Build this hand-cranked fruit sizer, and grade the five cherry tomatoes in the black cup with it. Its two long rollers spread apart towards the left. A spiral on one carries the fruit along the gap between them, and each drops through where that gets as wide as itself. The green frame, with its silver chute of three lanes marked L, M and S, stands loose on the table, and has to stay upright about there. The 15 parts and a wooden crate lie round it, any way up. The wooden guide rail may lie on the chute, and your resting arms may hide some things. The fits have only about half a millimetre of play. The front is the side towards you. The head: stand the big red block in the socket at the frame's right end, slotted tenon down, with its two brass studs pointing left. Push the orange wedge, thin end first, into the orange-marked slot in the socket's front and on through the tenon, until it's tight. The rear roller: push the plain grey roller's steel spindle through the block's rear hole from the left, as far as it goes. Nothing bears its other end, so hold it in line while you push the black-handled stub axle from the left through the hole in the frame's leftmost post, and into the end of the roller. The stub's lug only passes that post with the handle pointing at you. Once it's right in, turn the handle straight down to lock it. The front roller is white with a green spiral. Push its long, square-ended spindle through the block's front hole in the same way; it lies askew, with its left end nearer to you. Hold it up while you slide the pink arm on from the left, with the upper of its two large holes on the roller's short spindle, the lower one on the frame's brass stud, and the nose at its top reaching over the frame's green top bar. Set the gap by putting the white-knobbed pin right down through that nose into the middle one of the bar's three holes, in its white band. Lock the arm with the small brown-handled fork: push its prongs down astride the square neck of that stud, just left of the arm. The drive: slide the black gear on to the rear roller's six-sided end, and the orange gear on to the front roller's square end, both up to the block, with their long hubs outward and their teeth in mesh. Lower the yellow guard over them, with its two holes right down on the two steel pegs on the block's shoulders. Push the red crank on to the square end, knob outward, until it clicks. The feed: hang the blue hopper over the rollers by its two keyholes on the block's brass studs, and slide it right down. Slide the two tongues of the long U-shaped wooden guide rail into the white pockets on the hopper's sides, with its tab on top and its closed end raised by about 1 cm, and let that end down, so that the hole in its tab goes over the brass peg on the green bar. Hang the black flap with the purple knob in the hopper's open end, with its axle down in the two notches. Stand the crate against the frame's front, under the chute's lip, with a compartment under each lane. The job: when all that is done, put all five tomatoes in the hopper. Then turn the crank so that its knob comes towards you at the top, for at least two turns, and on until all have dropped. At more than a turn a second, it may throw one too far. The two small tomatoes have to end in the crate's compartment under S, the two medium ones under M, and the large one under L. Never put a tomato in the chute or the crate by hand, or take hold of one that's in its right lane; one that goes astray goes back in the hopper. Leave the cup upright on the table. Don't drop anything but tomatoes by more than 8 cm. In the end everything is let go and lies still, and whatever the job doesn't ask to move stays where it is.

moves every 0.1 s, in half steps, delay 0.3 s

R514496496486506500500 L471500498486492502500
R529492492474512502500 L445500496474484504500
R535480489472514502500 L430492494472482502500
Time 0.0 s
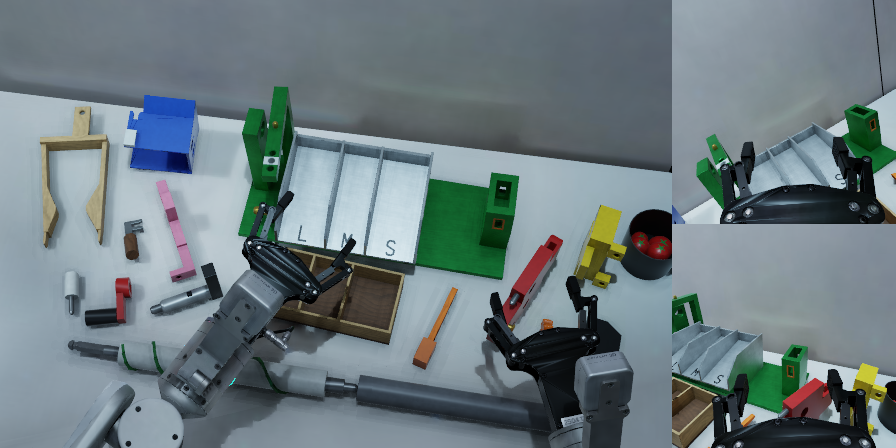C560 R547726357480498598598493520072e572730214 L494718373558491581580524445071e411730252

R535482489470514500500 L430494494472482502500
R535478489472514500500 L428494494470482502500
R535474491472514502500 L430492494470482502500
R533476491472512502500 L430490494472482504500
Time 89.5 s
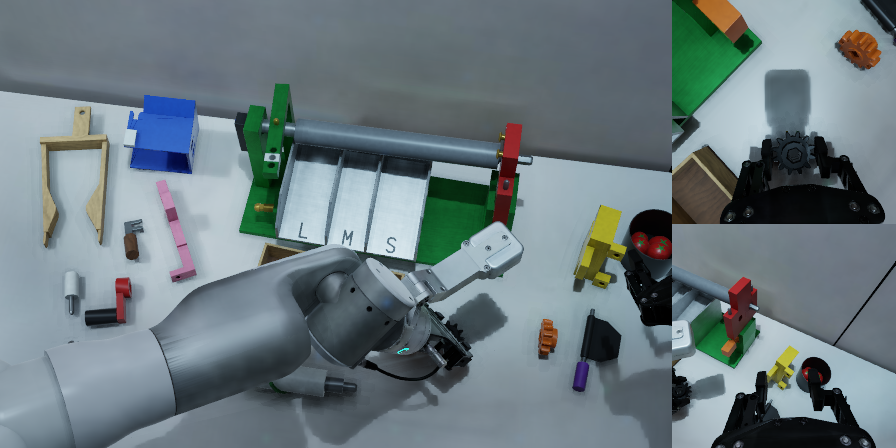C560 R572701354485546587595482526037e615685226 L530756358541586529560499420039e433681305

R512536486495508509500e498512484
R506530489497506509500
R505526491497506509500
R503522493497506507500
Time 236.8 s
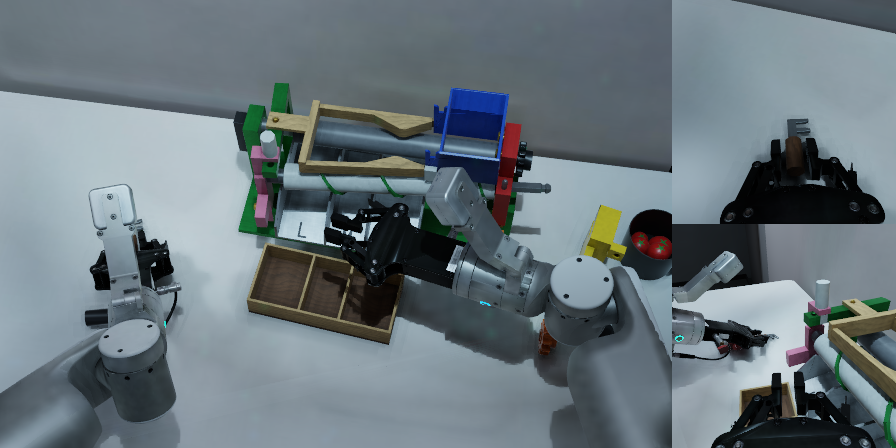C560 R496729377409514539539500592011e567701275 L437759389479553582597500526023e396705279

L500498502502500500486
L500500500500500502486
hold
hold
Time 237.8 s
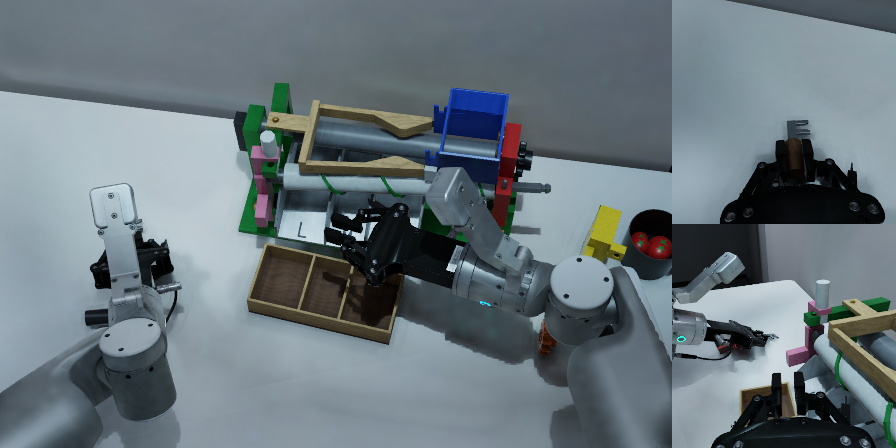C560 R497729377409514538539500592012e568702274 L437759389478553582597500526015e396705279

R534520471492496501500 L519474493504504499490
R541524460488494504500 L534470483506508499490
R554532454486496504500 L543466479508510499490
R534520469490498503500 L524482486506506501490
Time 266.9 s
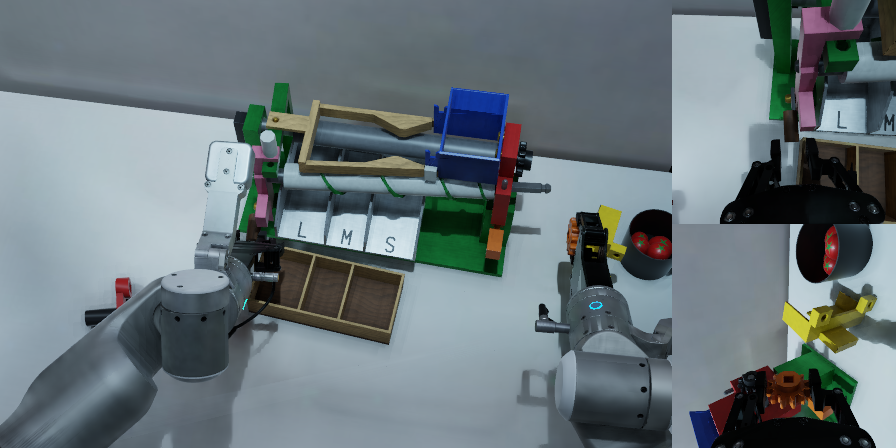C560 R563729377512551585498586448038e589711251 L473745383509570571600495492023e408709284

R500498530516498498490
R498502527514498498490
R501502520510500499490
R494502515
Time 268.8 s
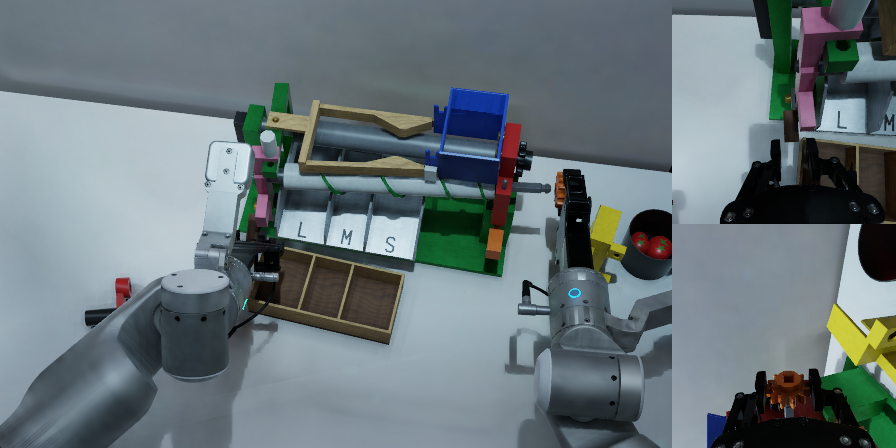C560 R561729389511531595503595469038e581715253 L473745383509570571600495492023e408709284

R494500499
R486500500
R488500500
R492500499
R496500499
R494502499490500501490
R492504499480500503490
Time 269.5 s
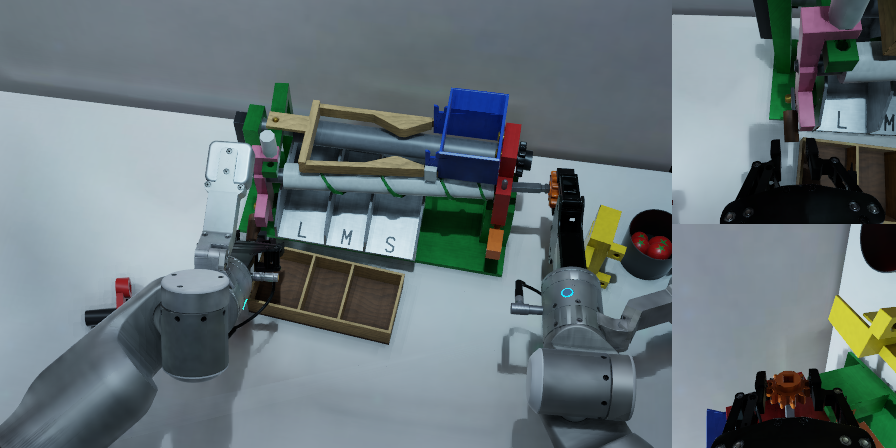C560 R559729389511530595503595469038e580715253 L473745383509570571600495492023e408709284

R492498503482500503490
R490498503488498502490
R490498501498498502490
R490496501506498501490
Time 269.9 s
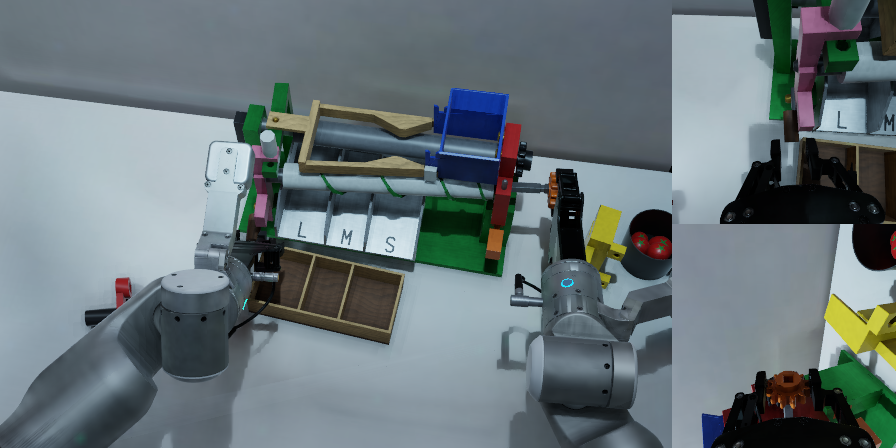C560 R559730389511540591502592460038e581714255 L473745383509570571600495492023e408709284

R490498498516498500490
R489498496522498499490
R489500496524498498490
R489502496524496498490
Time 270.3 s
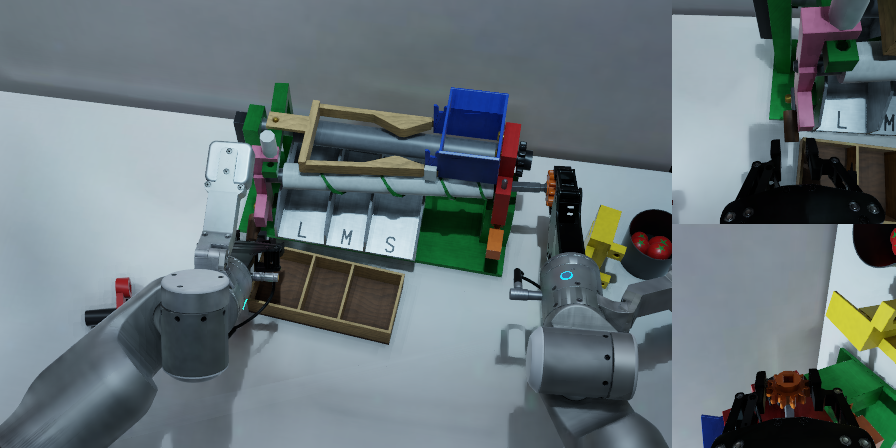C560 R558729390511538592502592462038e580713256 L473745383509570571600495492023e408709284

R490504498510498501490
R490504499496498503490
R492500501488498502490
R492498501484498502490
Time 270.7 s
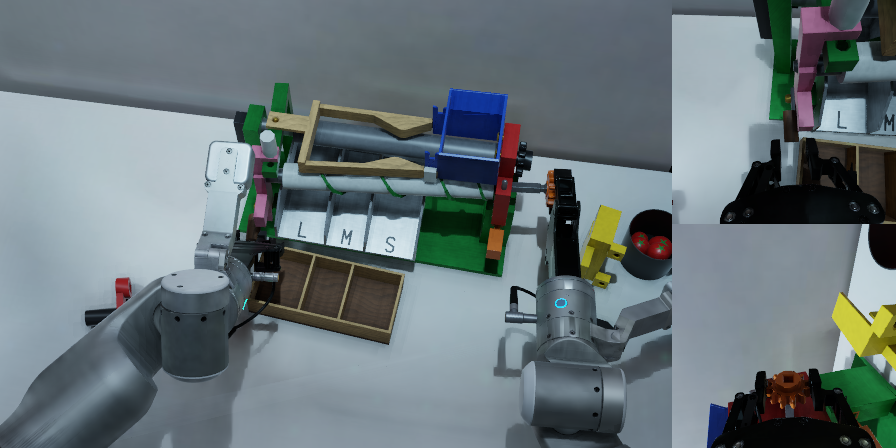C560 R558729389511523597504597477038e579717252 L473745383509570571600495492023e408709284

R492498499490500501490
R494498499
R496500499
hold
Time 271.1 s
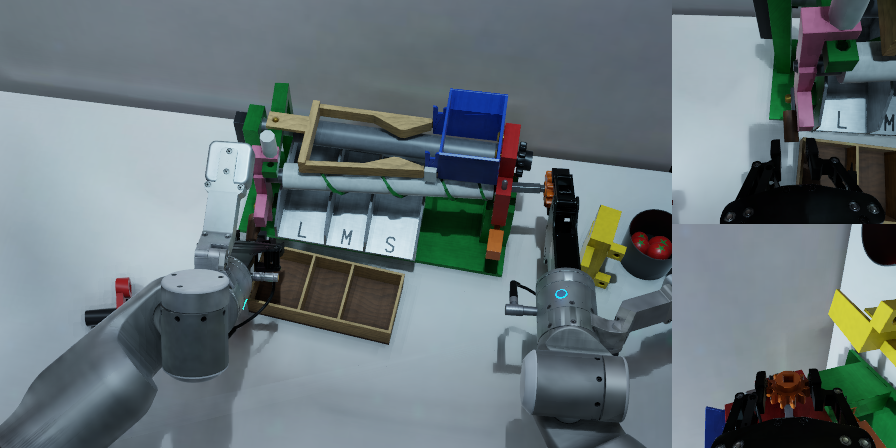C560 R557730390511530595503595470038e579716253 L473745383509570571600495492023e408709284

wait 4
R496498499498498500490
hold
hold
hold
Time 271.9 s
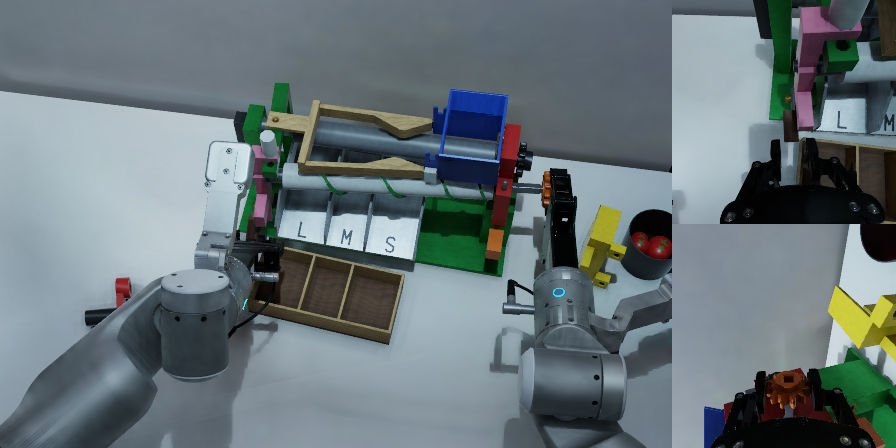C560 R557730389511531594503595469038e579716254 L473745383509570571600495492023e408709284

hold
R496498499
R492498499504500501490
R488500500506500501490
R482500501508500501490
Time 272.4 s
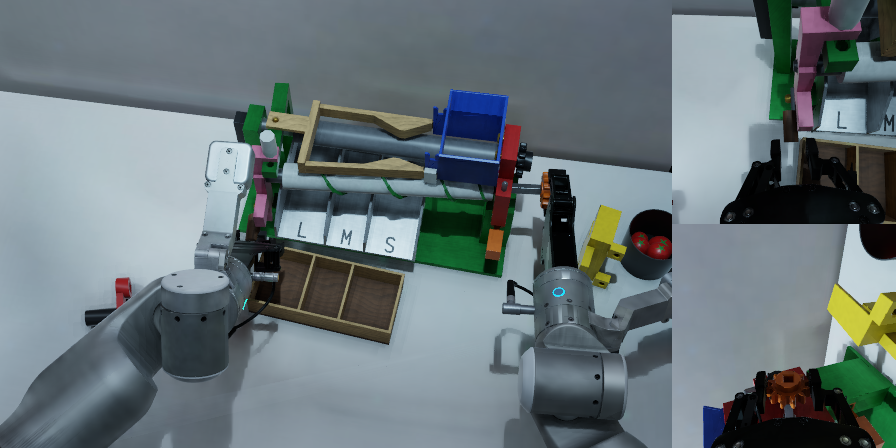C560 R557730389510532594503595468038e579716254 L473745383509570571600495492023e408709284

R486500502506500499490
R484502502506500499490
R486500502508500499490
R488502500508500499490
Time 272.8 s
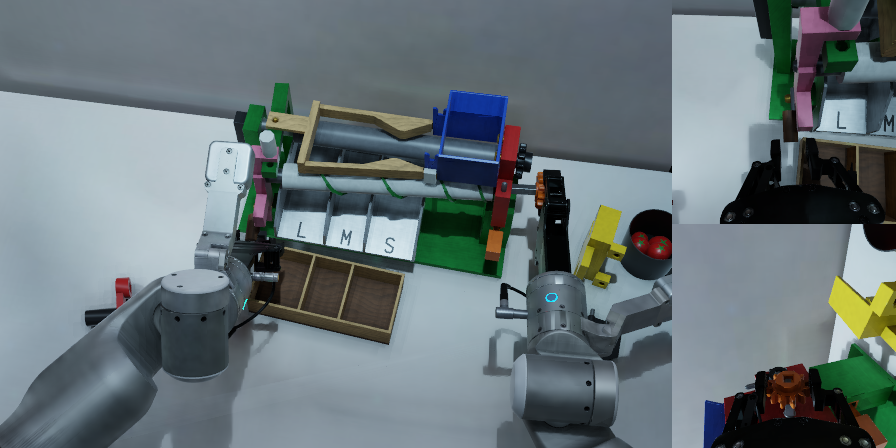C560 R554730389510527596503596472038e578717253 L473745383509570571600495492023e408709284

R496500501
hold
hold
hold
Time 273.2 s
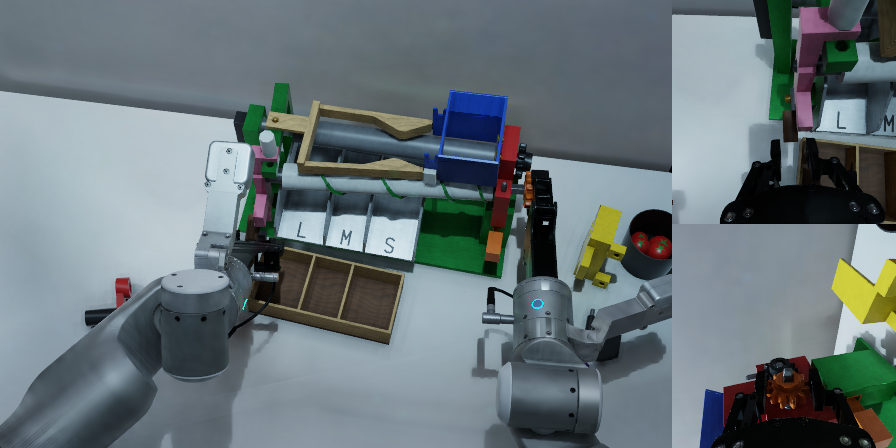C560 R552730389510523597503597476038e577718253 L473745383509570571600495492023e408709284

R500500500494500501490
R500500498490502501490
R496498499494502501490
R492500501
R488500502
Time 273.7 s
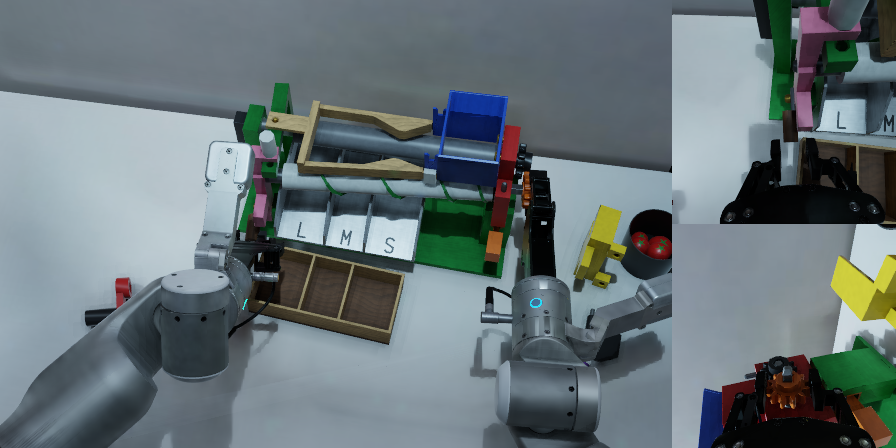C560 R552730389510527596503596473038e576718253 L473745383509570571600495492023e408709284

R488500502
R488500502
R488500502
R492500501
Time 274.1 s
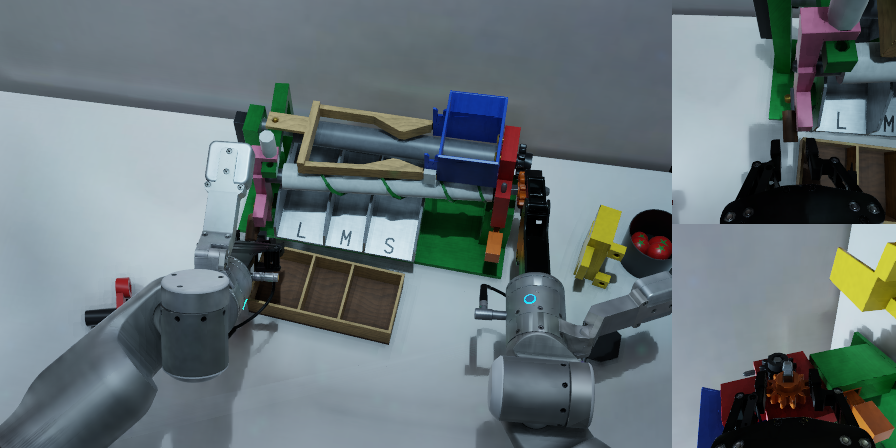C560 R550730389510527596503596473038e576717254 L473745383509570571600495492023e408709284

hold
hold
hold
R498500500500500500514
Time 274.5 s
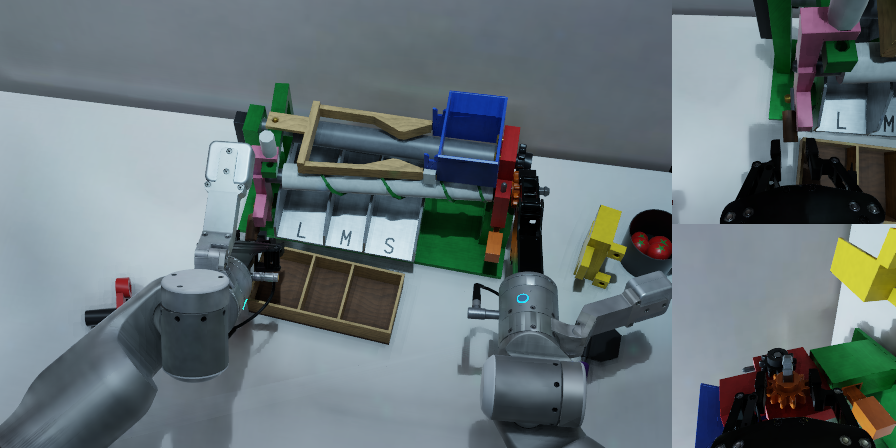C560 R549730390511527596503596473038e575718254 L473745383509570571600495492023e408709284

R500500500500500500509
R496492474502498498507
R505486451
R505486449508498489475
R504484459513496482475
R506488471517492475483
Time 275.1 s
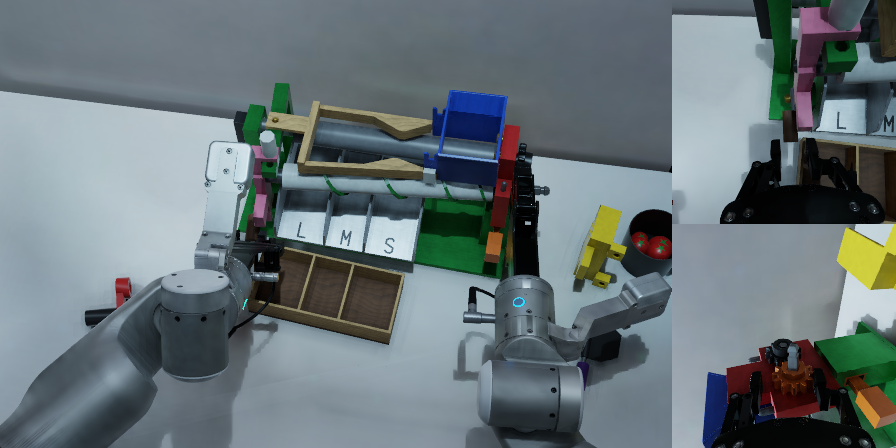C560 R547728387509526596504596474047e576718253 L473745383509570571600495492023e408709284

R507486479520492473500
R508488483522490470500
R504488483522490470500
R508488485520492471500
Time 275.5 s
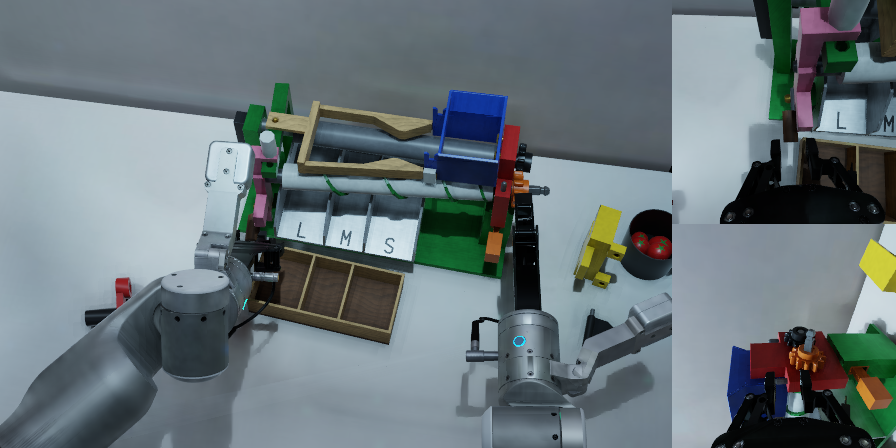C560 R547722379507510599521597488022e582718246 L473745383509570571600495492023e408709284

R506490485520490471500
R508488485520490471500
R510488484520492471500e515496482
R508486485522492470500e512496484
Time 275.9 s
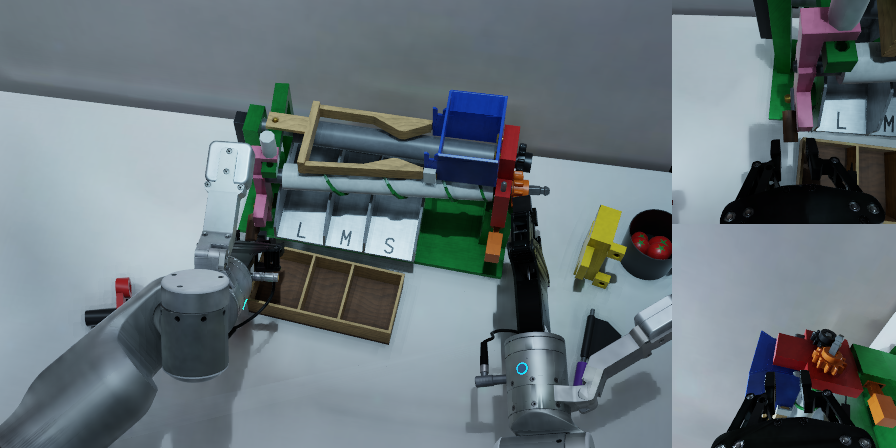C560 R545717377500494600538592505022e586717243 L473745383509570571600495492023e408709284

R510488486522492472500
R510488486520490471500
R508486487520492471500
R508482489522492470500
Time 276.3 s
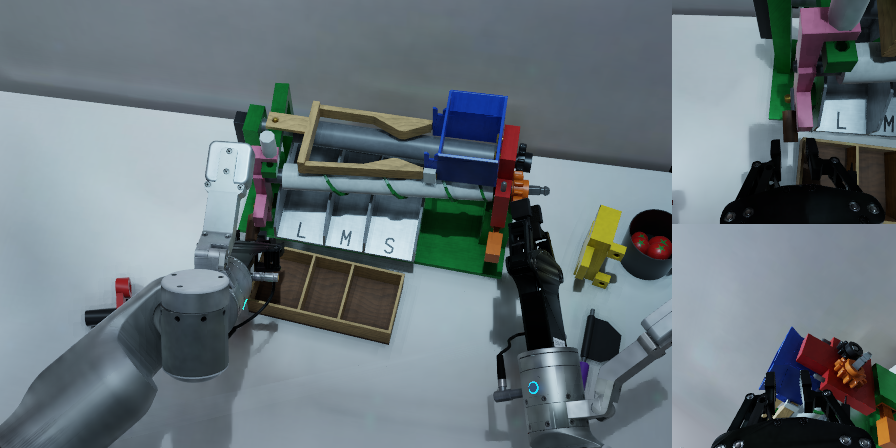C560 R545712374489478597555580524022e589716241 L473745383509570571600495492023e408709284

R508482489524492470500
R510482488524492470500
R508480489522492470500
R510480488522492470500
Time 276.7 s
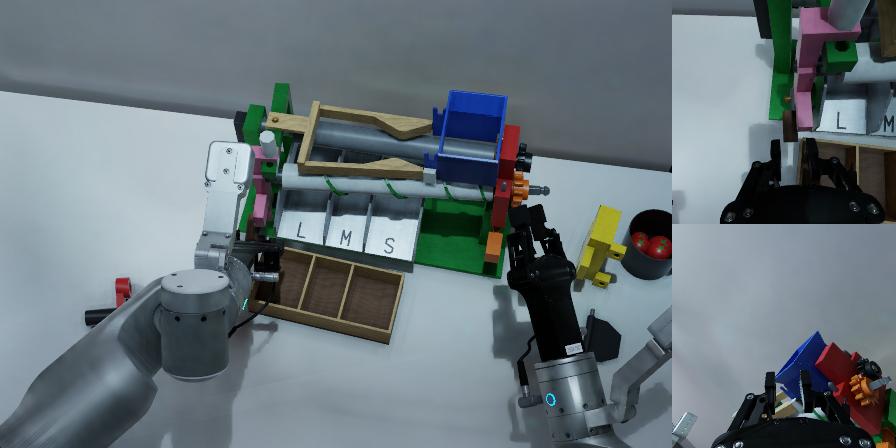C560 R544708370474465590568559543022e593713240 L473745383509570571600495492023e408709284

R510478488524490470500
R511480490524492470500
R511478490522492472500
R508478489522492472500
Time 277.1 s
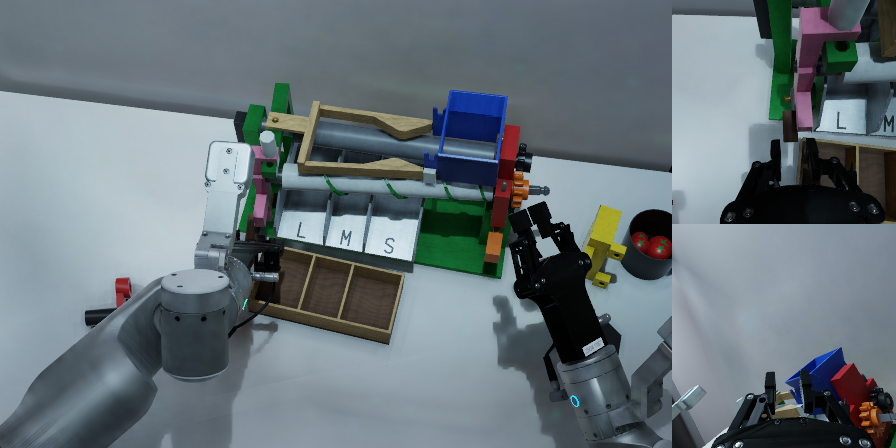C560 R543704367461458582574539555022e595711241 L473745383509570571600495492023e408709284

R508478489524492470500
R511482490524492470500
R515484490524492470500
R521494491524492470500
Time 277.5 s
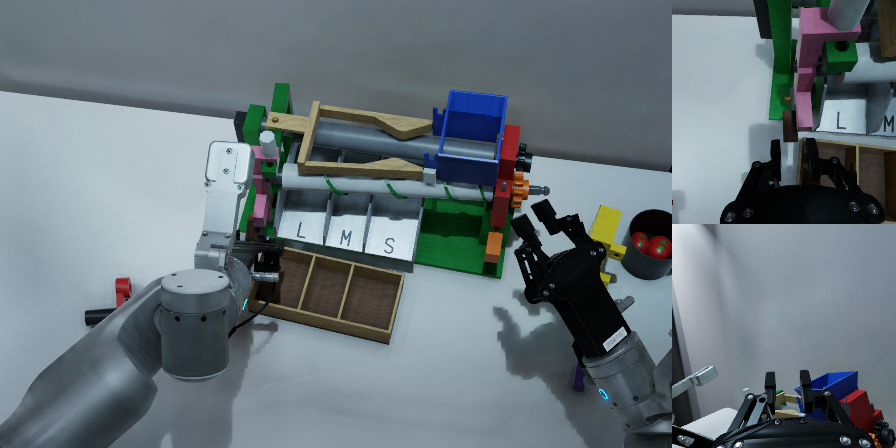C560 R542699365446455571574514566022e597707244 L473745383509570571600495492023e408709284

R527500492524492472500e493494519
R529506492524492472500
R531506493524492472500
R534506495524492472500
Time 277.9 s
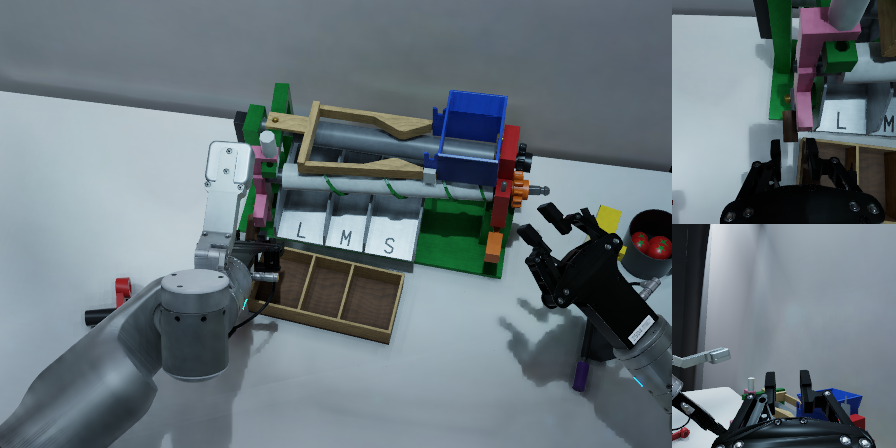C560 R544697361431457558568486572022e597704248 L473745383509570571600495492023e408709284

R532506495524492472500
R531506493520494471500
R534504495518496469500
R533506493515496465500
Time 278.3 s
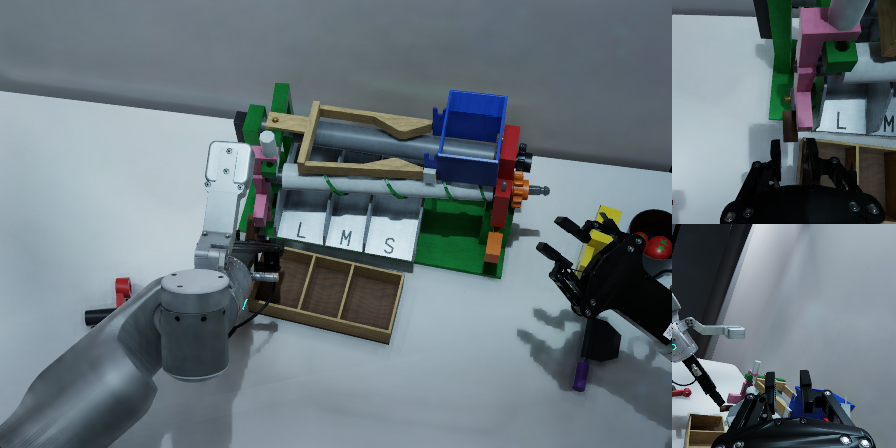C560 R548699359418463544556460573022e595702253 L473745383509570571600495492023e408709284

R533508493511498464500
R533508491509498464500
R533508489509498462500
R529510490508496460500
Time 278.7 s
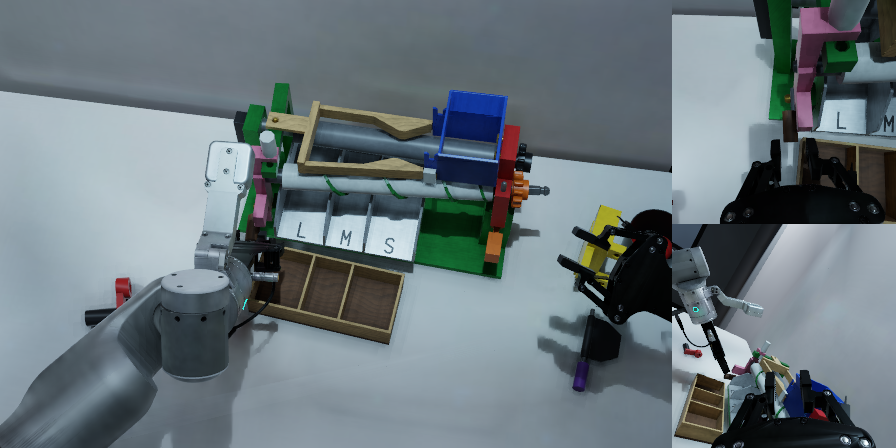C560 R552701357409479536541441570022e595697258 L473745383509570571600495492023e408709284

R529506490509498462500
R523510494509498462500
R522512499509498462500
R515514508509496462500
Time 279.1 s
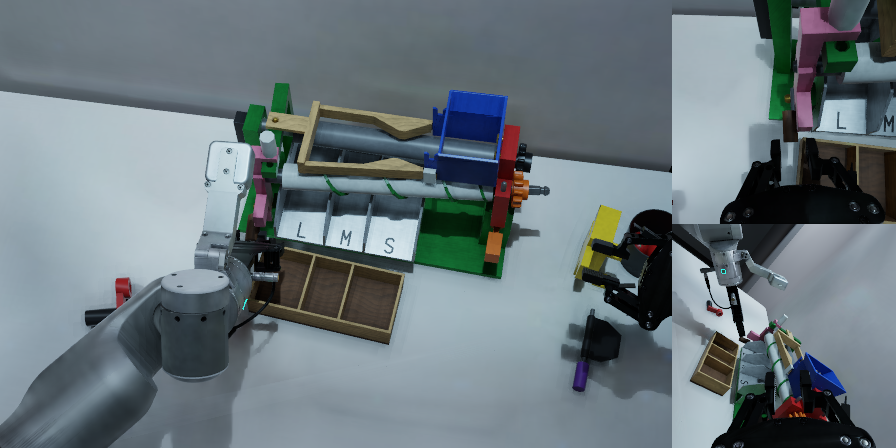C560 R557704354406506532518428567022e601688258 L473745383509570571600495492023e408709284

R512516512509496462500
R508518515509498464500
R506518513509496464500
R508518513509496464500e507462505
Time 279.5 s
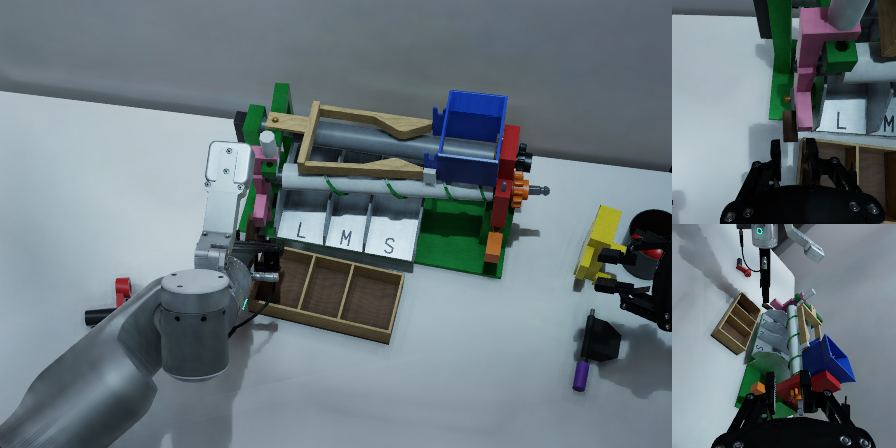C560 R560708355409527531498423563022e603683258 L473745383509570571600495492023e408709284

R506516515509496464500e507462505
R510520511508496460500
R508518513509498462500
R506518513509496464500
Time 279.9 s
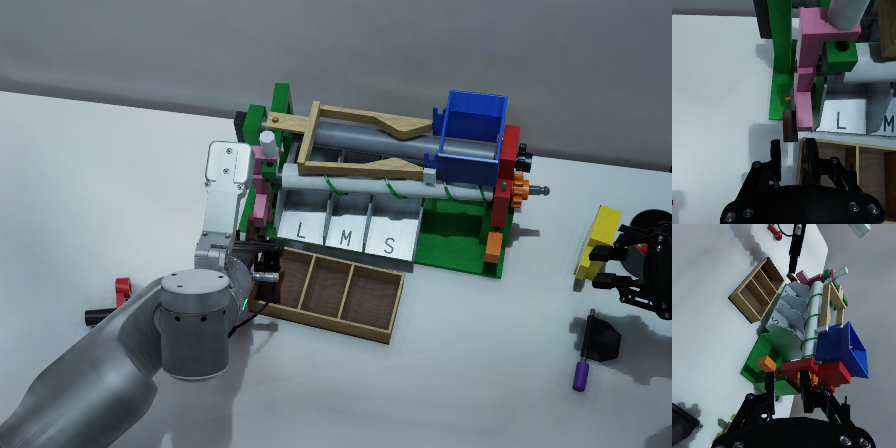C560 R561714358420552530472423558022e603677260 L473745383509570571600495492023e408709284

R506518513509496464500
R504518514509496464500
R502520514507496465500
R502520514507496465500
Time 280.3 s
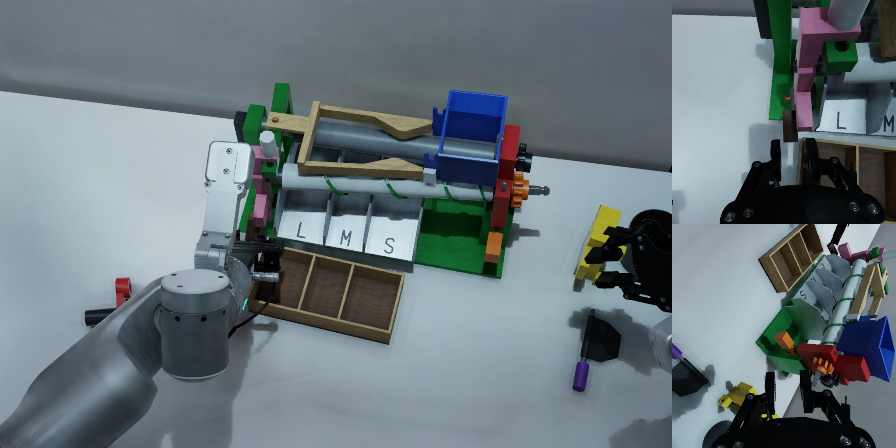C560 R562718360434568531453430554022e604673261 L473745383509570571600495492023e408709284

R502520514509496464500
R502520512509496464500
R502520512507494465500
R502520512507494463500
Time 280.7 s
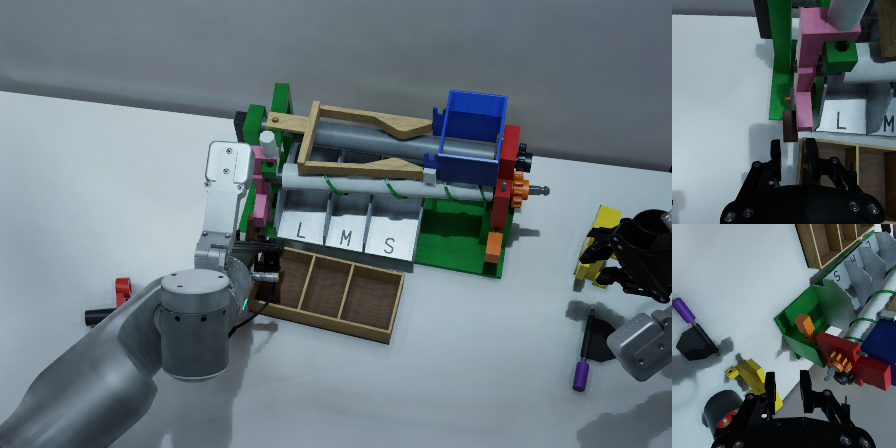C560 R563723363454582534434443549022e603671262 L473745383509570571600495492023e408709284

R502520512507496463500
R502522512507496465500
R502522512507496465500
R504524512507496463500
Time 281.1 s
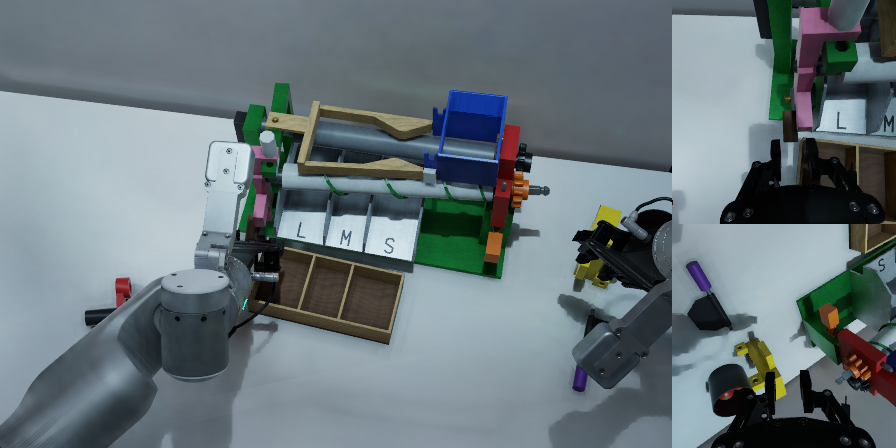C560 R564727366477590538419461544022e601670265 L473745383509570571600495492023e408709284

R502524512507494463500e479488521
R502526514505496465500e477488524
R506524515505496469500
R503516508503498481500
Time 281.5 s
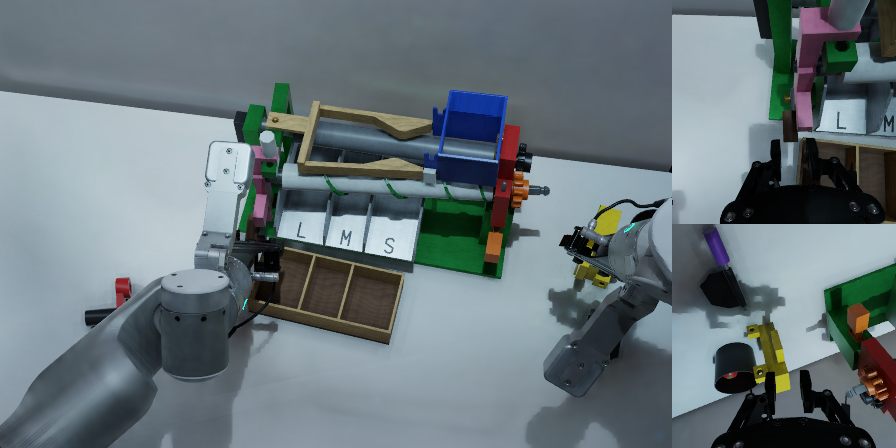C560 R565732369500591542410482540022e597670268 L473745383509570571600495492023e408709284

R507518505501500492500
R507520507
R507522505499500496500
R507518505
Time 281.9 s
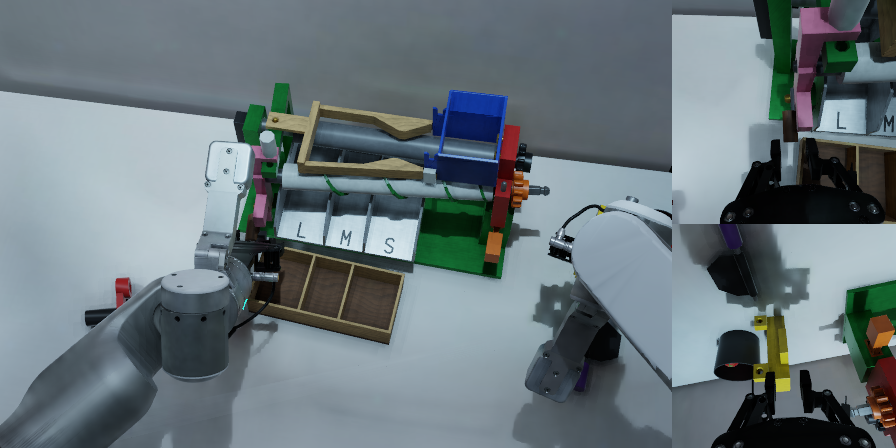C560 R565735372515588546407497537022e593669272 L473745383509570571600495492023e408709284

R505518505e493494507
R509518505500502498500e493492507
R511512506501502496500
R507508505
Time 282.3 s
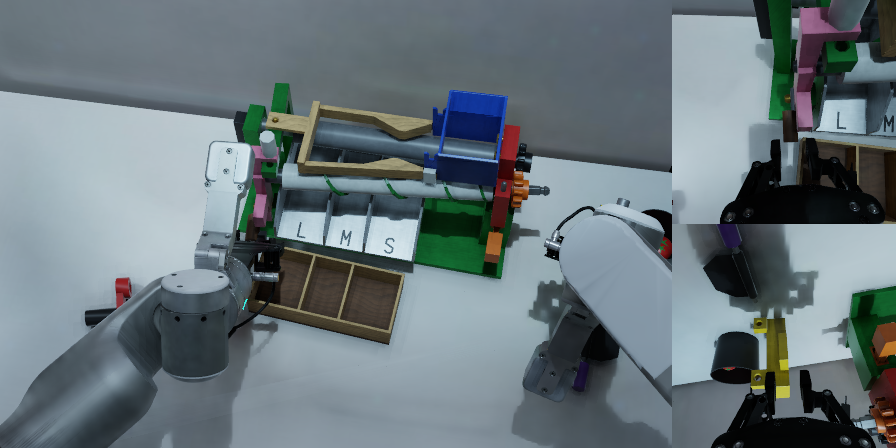C560 R565739373517587546407499537022e592669273 L473745383509570571600495492023e408709284

R504506501
R504504499
R504504499
R504504499
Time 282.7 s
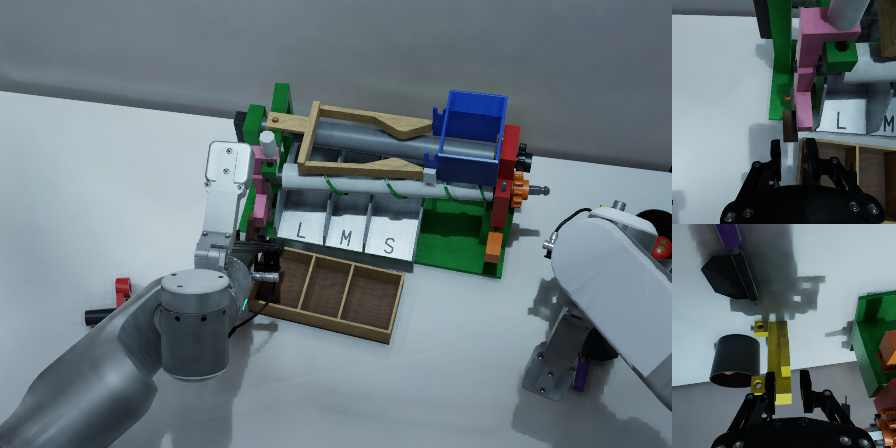C560 R566740374519587546407500537022e591669274 L473745383509570571600495492023e408709284

R504504499
R504502499
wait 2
R505512505498500498500
R507522509
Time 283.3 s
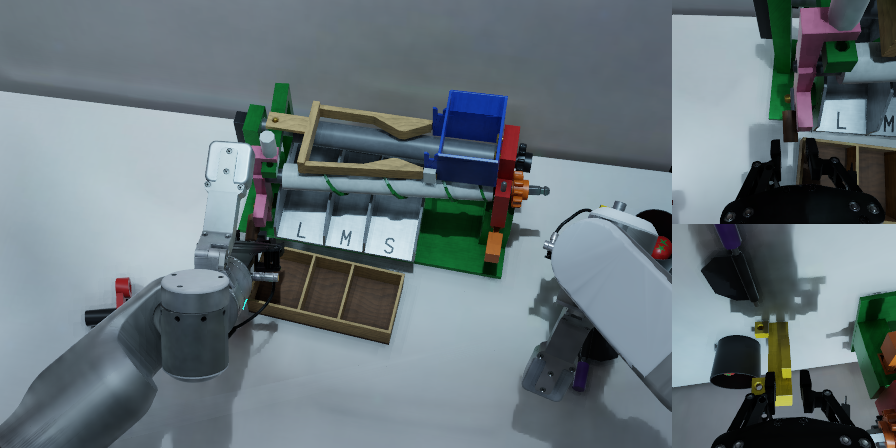C560 R566741374519587546407500537022e590669275 L473745383509570571600495492023e408709284

R503524510
R503518508
R501514506
R501514506
R501516506
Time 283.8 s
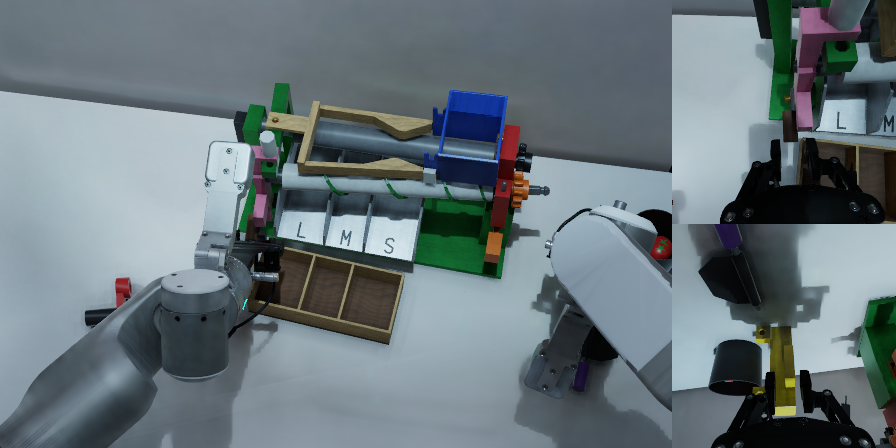C560 R568744376519587546407501537022e589670276 L473745383509570571600495492023e408709284

R501514506
R499512504
R498506502500498500478
R498502500500498500478
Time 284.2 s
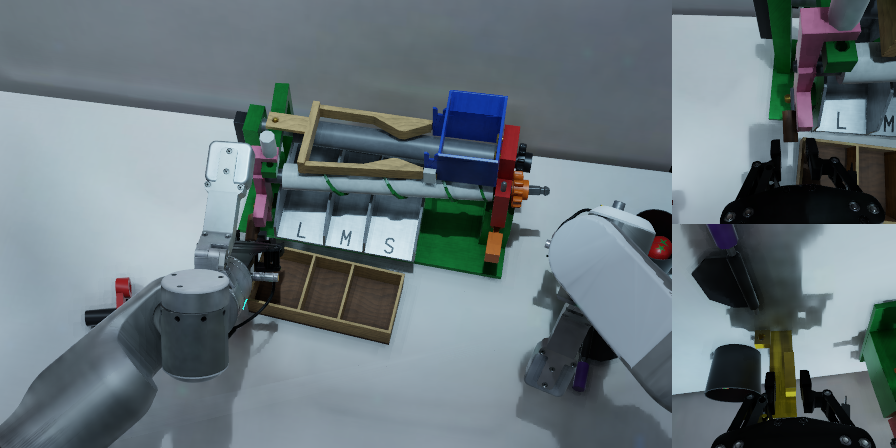C560 R568747377519587546407501537022e587671276 L473745383509570571600495492023e408709284

R500500500500500500488
R500500500500500500492
R500500500500500500492
R500500500500500500492
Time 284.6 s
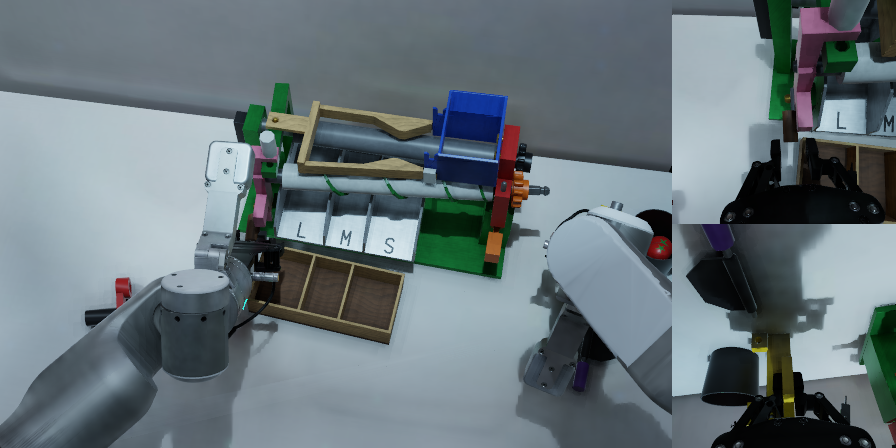C560 R568748378519587546407501537009e587672277 L473745383509570571600495492023e408709284

R500476500500502502492
R500454500501504504492
R499444504506512511492
R497450505509518517492
R499462504509524523492
R499468504510526525492
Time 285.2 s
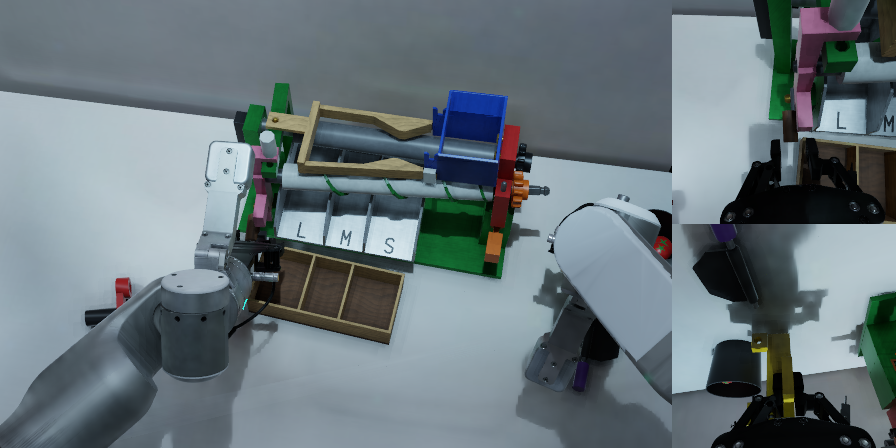C560 R568743377518587545408499539009e588670276 L473745383509570571600495492023e408709284

R500472502510528525492
R498476500508528527492
R498476500508526527492
R498476502510526527492
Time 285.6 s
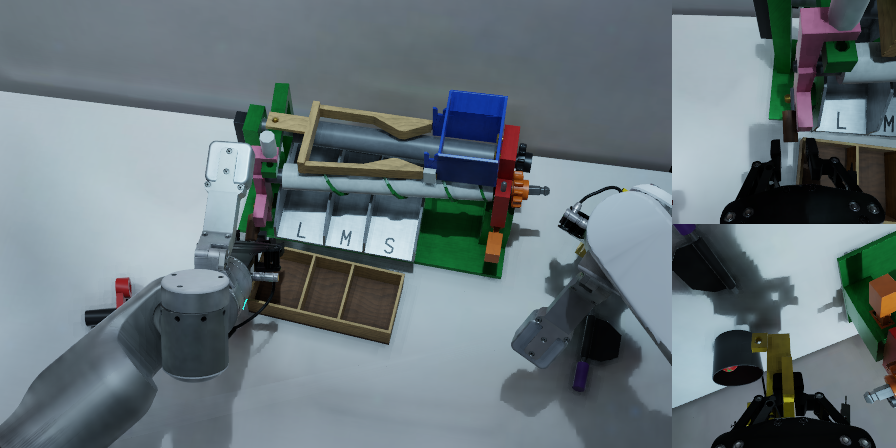C560 R568735378512587549420479556009e592669273 L473745383509570571600495492023e408709284

R498476500510528527492
R498476500508528527492
R498476500508526525492
R498476502510526525492
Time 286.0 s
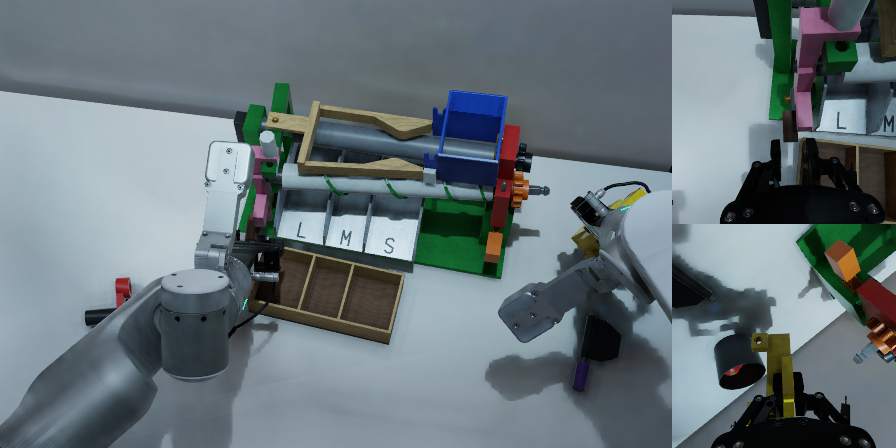C560 R568731378506585552436463567009e595671270 L473745383509570571600495492023e408709284

R496476503510526527492
R498476500510528527492
R498476500510528527492
R496476501508526527492
